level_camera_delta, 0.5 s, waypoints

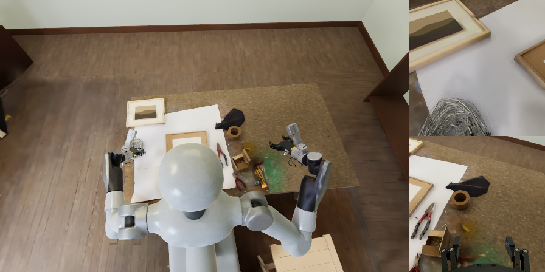R 363 1060 562, -34 58 74, 90 -3 44, 69. L -426 1333 647, 25 77 59, 92 0 -39, 20. Camera 1355, -1 87 49, 100 1 0

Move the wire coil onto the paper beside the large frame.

L508472489500500500480
